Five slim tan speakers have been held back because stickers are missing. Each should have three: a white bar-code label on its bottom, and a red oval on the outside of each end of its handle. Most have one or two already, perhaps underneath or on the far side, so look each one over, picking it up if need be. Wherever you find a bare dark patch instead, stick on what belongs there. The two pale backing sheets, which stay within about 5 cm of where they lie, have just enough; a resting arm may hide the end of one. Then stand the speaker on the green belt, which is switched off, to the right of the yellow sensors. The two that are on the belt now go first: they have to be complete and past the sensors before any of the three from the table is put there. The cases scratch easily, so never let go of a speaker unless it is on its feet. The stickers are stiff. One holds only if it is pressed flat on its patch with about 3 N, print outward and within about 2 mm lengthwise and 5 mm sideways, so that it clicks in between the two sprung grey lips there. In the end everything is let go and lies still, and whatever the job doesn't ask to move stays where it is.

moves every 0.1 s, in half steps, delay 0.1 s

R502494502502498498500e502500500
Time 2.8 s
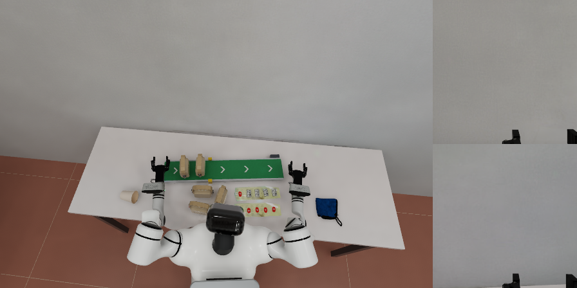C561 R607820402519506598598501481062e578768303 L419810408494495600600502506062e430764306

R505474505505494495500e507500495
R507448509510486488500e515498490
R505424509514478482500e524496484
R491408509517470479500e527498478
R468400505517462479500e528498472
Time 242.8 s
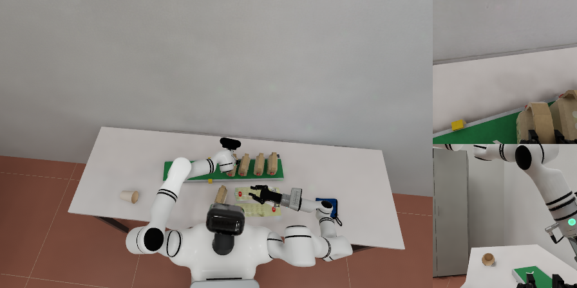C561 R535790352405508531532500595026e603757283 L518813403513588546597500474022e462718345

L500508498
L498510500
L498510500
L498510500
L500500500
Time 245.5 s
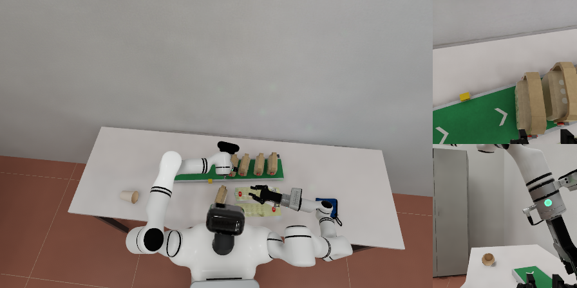C561 R535790352405508531532500595026e603757283 L513805386511592537596500472046e454709348

L480500458488502504500
L475502443484502504500
L472504431481502507500
L480502458488502504500
L481502456488502504500
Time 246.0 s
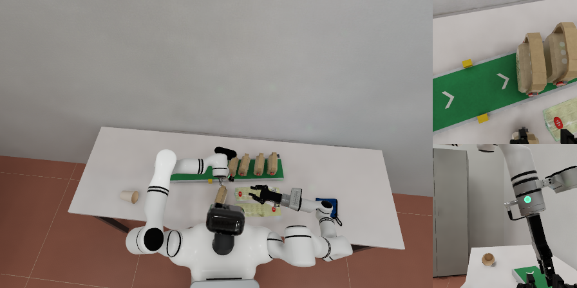C561 R535790352405508531532500595026e603757283 L507806373507597524595500469046e451707348

L475502443484504504500
L471504429480504505500
L479502457488502504500
L485500464490502503500
L484500460488502504500
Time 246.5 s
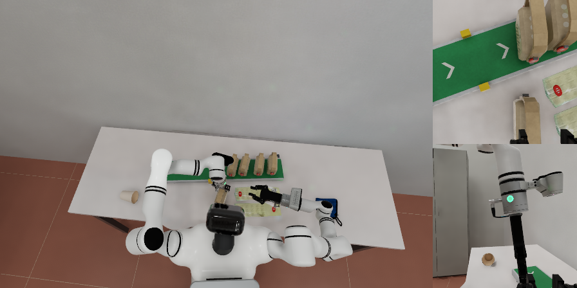C561 R535790352405508531532500595026e603757283 L502806359504599512594500466046e447707349

L484502458488502504500
L487502466492502503500
L490500473492500501500
L491500479494500501500
L492500485496500501500
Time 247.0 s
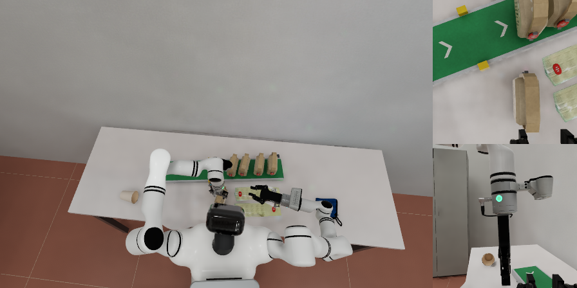C561 R535790352405508531532500595026e603757283 L499807351502600505594500465046e446707349

L494500485496502501500
L494500485496500501500
L494500485496500501500
L494500485496500503500
L496500488
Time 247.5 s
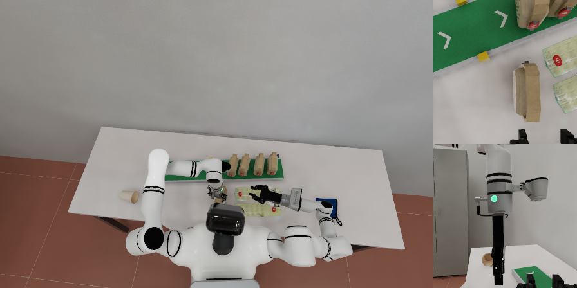C561 R535790352405508531532500595026e603757283 L497807348501600502594499465046e445707349

L501500494
L501500496
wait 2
L503504504504502497500
L505510509508500497500
L509522523519498493500
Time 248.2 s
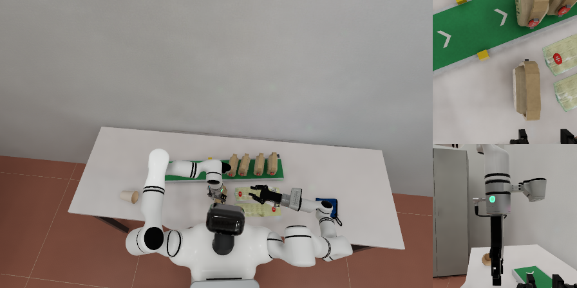C561 R535789352405508531532500595026e603757283 L497808348502600503594499465046e445708349

L515532530529498490500
L517538532531502487500
L519536532529502488500
L515526520521500491500
L511524508511502494500e493548493
